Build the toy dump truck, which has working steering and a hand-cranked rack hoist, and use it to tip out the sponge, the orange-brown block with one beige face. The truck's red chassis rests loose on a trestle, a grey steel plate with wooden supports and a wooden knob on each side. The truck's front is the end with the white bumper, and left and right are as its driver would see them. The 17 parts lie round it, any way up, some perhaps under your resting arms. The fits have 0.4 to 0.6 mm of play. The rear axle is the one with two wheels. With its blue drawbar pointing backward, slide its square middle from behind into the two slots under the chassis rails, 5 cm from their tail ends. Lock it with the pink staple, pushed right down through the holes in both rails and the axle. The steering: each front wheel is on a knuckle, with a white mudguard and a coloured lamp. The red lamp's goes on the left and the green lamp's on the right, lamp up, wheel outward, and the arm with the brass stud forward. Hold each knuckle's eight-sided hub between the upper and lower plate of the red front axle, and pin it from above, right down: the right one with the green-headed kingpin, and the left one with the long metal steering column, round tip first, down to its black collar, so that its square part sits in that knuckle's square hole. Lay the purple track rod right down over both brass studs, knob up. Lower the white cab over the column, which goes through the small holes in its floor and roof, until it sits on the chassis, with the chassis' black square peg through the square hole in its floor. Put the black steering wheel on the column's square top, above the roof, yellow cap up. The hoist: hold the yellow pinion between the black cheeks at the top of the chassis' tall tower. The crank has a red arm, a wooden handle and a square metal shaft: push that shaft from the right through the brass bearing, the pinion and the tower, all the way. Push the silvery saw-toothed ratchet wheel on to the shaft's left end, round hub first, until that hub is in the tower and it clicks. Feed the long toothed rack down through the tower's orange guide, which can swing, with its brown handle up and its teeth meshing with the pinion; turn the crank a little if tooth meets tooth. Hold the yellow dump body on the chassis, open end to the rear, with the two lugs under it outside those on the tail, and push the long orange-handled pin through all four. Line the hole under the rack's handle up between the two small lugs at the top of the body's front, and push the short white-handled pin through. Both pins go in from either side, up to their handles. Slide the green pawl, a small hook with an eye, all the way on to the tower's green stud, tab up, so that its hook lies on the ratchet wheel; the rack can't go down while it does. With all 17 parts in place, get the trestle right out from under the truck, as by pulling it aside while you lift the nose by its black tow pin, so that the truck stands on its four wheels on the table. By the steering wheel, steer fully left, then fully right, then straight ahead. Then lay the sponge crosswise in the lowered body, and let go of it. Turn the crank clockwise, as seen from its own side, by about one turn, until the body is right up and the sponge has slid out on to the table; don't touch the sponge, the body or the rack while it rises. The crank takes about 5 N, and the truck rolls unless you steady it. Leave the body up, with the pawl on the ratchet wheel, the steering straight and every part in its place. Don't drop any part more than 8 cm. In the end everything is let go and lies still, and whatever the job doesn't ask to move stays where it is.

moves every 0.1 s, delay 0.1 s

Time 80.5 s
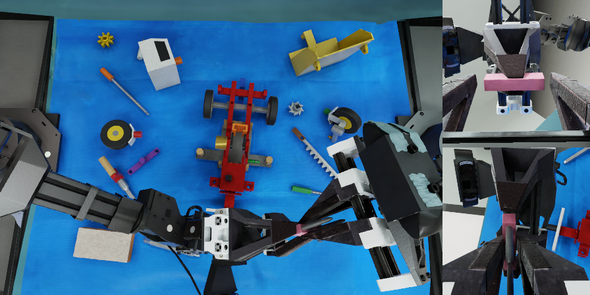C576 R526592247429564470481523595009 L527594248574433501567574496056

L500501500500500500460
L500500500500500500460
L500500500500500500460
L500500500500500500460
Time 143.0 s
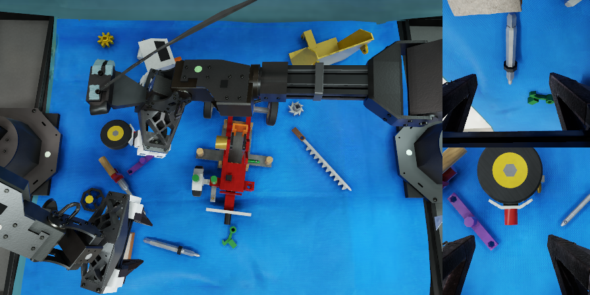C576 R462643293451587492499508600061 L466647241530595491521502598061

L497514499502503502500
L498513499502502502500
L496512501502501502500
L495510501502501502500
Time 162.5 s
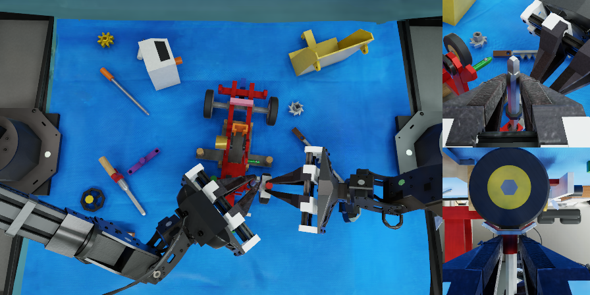C576 R526646269413548513486500401012 L516629267577522560562497422010

L497517499
L500500500500500500490
L500500500
L500497500
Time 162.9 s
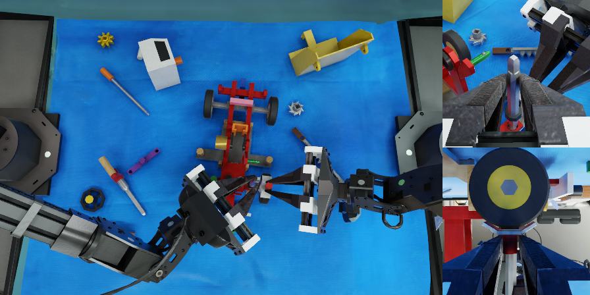C576 R526646269413547513486501401012 L517631267577522560562497422010

L499497499
L499499500
L498500499
L499500501
L500501501
L500501502
L501502501
L501503499
L501503497
L500502497
L499499496
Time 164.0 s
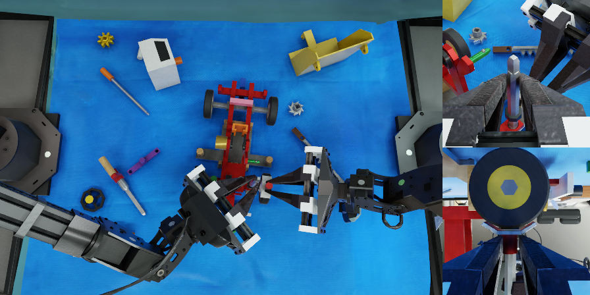C576 R526646269413547513486500401012 L517632267577522560562498422010

L498499497
L497500497
L498500498
L499500499
L499502498
L498505498501501499490
L498505497
L497508497501501499490
L497510496501501499490
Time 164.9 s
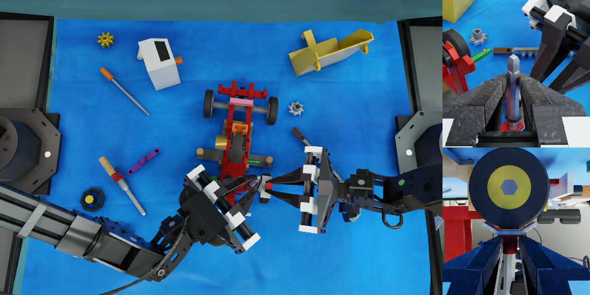C576 R526646269413548513486500401012 L517632267577520561563497422010

L497510496
L497510496501502499490
L496509496
L496508496
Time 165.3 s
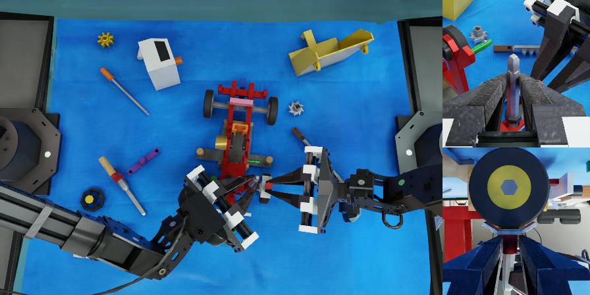C576 R526646269413548513486500401012 L517634267577519561563496422010

L497507496
L497506496
L497506496
L497505496
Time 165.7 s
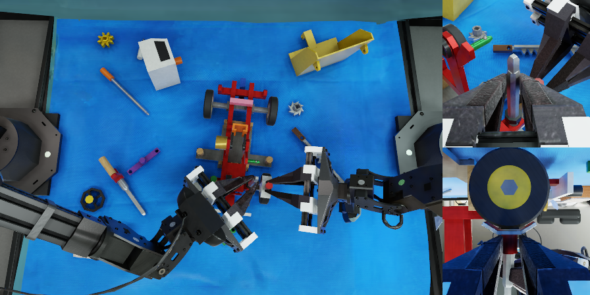C576 R526646269413548513486500401012 L517635267577518561563496422010

L497505496
L497504496
L497505497
L497503497
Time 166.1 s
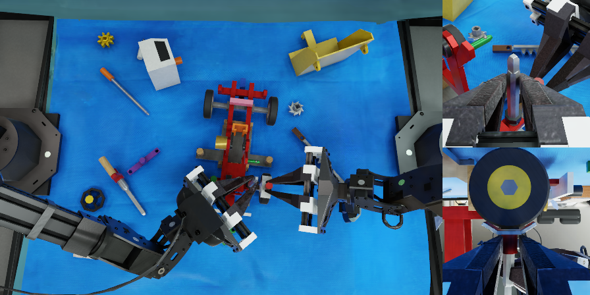C576 R526646269413548513486500401012 L516635267578517561562496422010

L497503497
L498503497
L499503498
L498502498
L499502498
L499498498
L500495499500500500490
L500495499
L500496498
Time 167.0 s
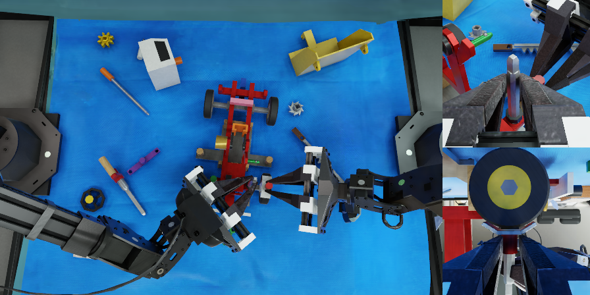C576 R526646269413547513486500401012 L516636267578517561562497422010

L500495498
L500495499
L500494499
L500494499
L500495500
L500495500
L501495499
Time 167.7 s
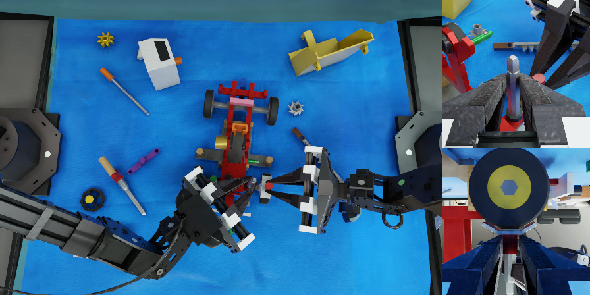C576 R526646269413547512486500401012 L516636267577518561562497422010

L501495499
L501496499
L501496499
L501496499
L501496499
L501497499
L501497499
L501498500
L501498500
L501498500
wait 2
L500501499501501499491
L500504499502501500491
L500507499502502500491
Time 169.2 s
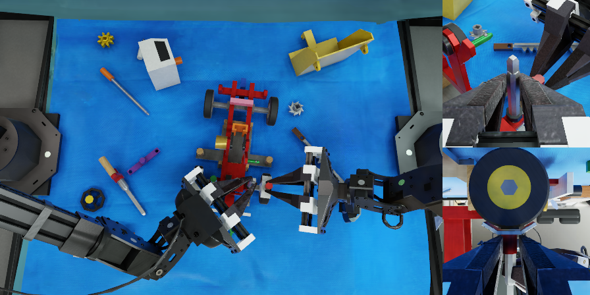C576 R526646269413547512486501401012 L516635267577518561562497422010

L500510499502503501491
L500510499502502501491
L500510500
L500510500
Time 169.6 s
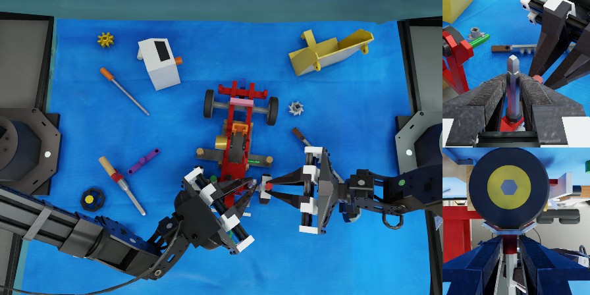C576 R526646269413547512486500401012 L516635266578517560561498421010

L500510501
L500510501
L500510501
L500510501
L500510501
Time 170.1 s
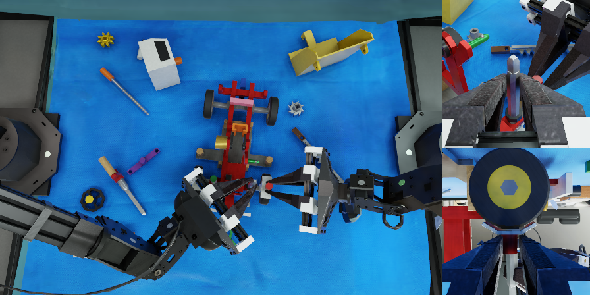C576 R526646269413548512486500401012 L516635266579516559560498420010

L499511501
L499512501
L499512501
L499512501
L499513502
L498515502
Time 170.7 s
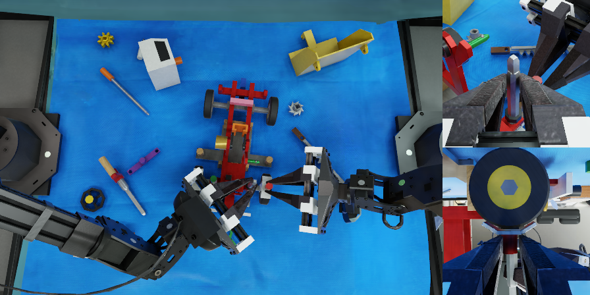C576 R526646269413548512486500401012 L516635266579515560561498420010

L498514502
L498514502
L498514502
L498514502
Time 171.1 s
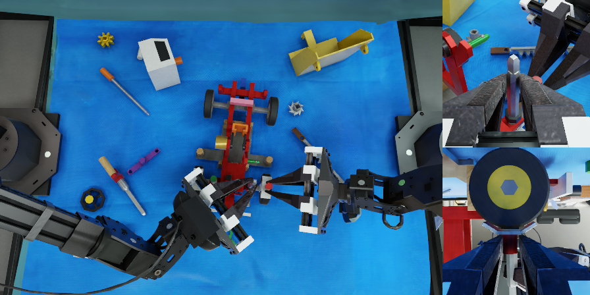C576 R526646269413548512486500401012 L516635266579515559560497420010

L498514502500500503491
L499513502
L499513502
L499513502
L498513503501499503491
L497513505501498503491
L497515505501498504491
L497516504500499504491
L497516505500499504491
L497517504500499504490
L497517505500499504491
L497518505500499504491
L497517505500498504491
L497517505500498504491
L497517504500499504491
L497517504500499504491
L497517504500499504490
L497516504500499504491
L497516504500499504491
R500499500500500500514 L497515505500499504491
R500500500500500500512 L497514504500499504491
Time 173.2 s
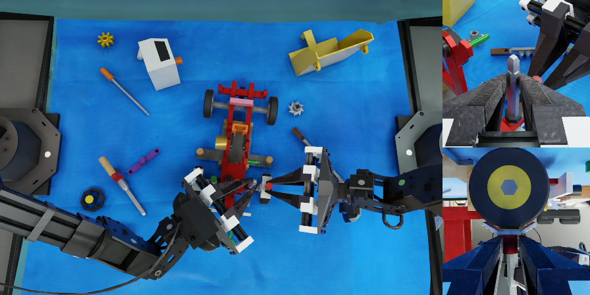C576 R526646269413548512486500401013 L516635266579514560560498420010

R500500500500500500509 L496514505500498504491
R501500497 L496511506501498503491
R501500496 L496510505501498503491
R501500497 L496510505501498503491
R501500498 L496511506501498503491
R501500497 L496512505501498503491
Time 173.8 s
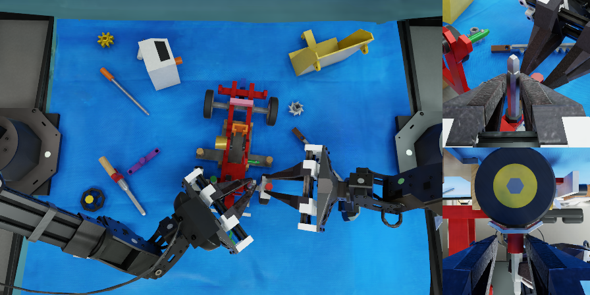C576 R526646270413547513485500401023 L516636266579515560561498421010

R501501498 L496512505501498503491
R501501498 L496512504500498503491
L496513505500498503491
L496514505500498503491
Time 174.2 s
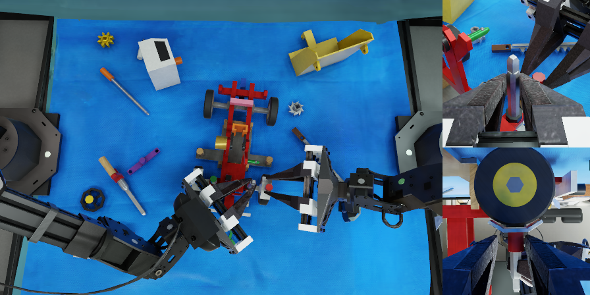C576 R526646269413547513485500401023 L516637266579515560561499421010

L497513505500499503491
L497513505500499503491
L497513505500498503491
L497513505500498503491
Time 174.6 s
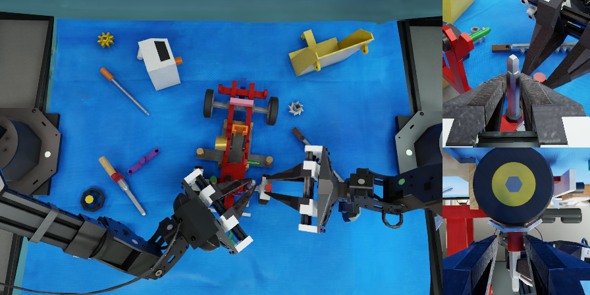C576 R526646269413547513486500401023 L516637266579514560561499421010

L497513505500498503491
L497512505500498503491
L497512505500498503491
L497513506499498503491
L497512506499498503491
L497510506499498503514
L497508506499498503513
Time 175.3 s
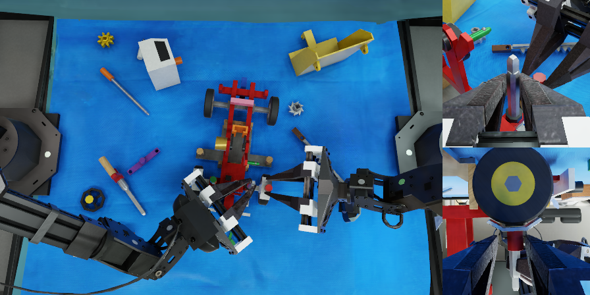C576 R526646269413547513486500401023 L515637266579514560561499421011

L497508506500498503510
L498504505
R508496498 L495502502
R515492497 L492502500
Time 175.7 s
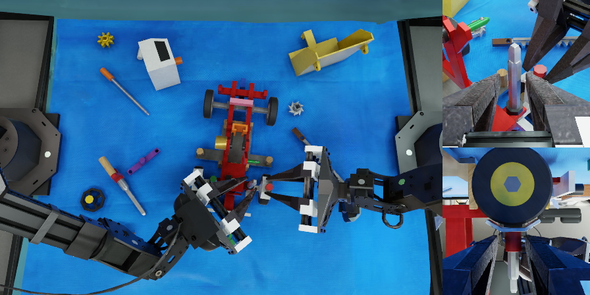C576 R526646269413547513486500401023 L515639266578516560561499421021

R520487496505497499500 L490500498
R523485497509495499500 L489499499
R517488499513492499500 L483491497496501499500
R510493500516490498500 L477483495492504497500
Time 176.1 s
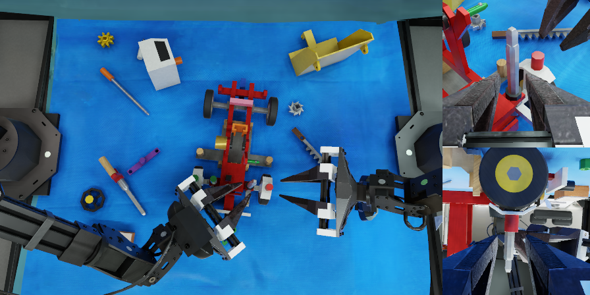C576 R533642268413547512491509401023 L512640263578517560561500421021

R505495501518490498500 L480479499486506495500
R504496500519490498500 L486481505483508494500
R504496500519490499500 L489485509481508495500
R503496499519489499500 L490488513481508496500
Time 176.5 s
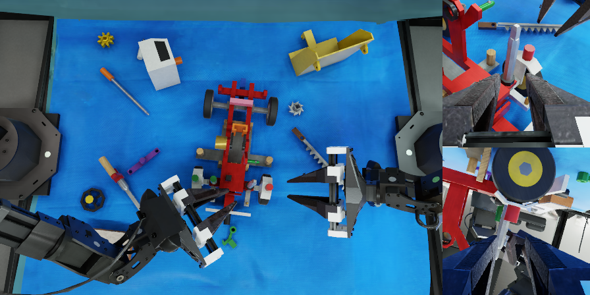C576 R535639268412547511505531405023 L505634260585522548552482416021

R503496500519489499500 L490489515481507497500
R503495500520489499500 L490490514481506497500
R504496500520489499500 L490492514480505498500
R503496499519489499500 L489494513480505500500
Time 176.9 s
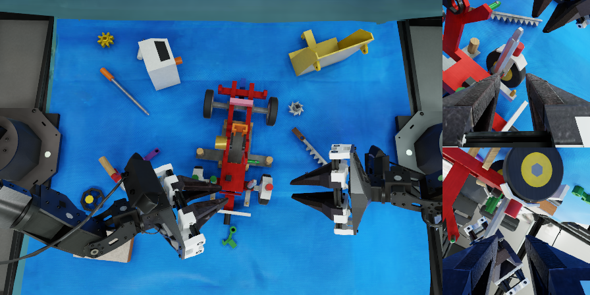C576 R536637268411545509518553417023 L502631261591528532541458419021

R503495499519489499507 L489495514480504501500
R503496499520489499507 L489496514480503501500
R504496499520489499507 L488497514480502502500
R504496500520489499500 L488499513481502503500
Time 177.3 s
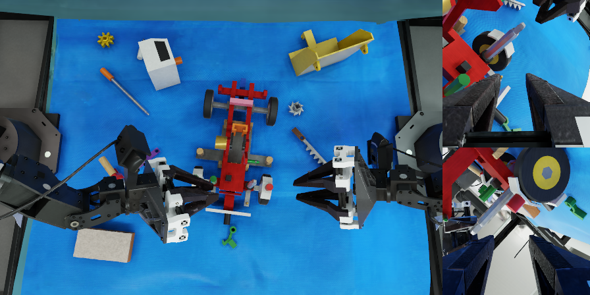C576 R537635267411544507530571436030 L498628262592534517536437432021

R504496499520489499505 L488500513481502504500
R504496499520489500500 L488502514481501505500
R504497499520489500506 L487503514481500507505
R503496500520489500500 L487504514481499508505
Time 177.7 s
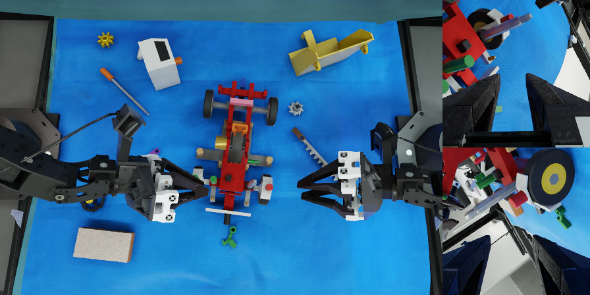C576 R538634267410543505538583460036 L493627264591541503537422450022

R503496499520489500506 L487505514482498509506
R503496499520489500500 L487506514483498510500
R503496499521489500506 L486506514483497511506
R503496499521490500505 L485506514486494512500
